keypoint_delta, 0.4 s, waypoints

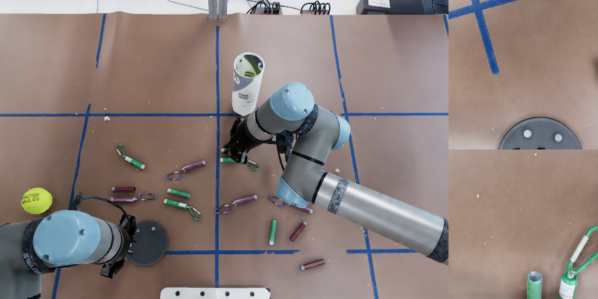R 18 779 296, -42 91 1, -2 0 -100, 15. L -227 744 29, 0 100 0, 26 0 96, 22. Camera 795, 1 94 35, 100 -1 0

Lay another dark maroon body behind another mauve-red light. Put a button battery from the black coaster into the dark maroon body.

R500439500501499504500499495 L500500500502500504499501495
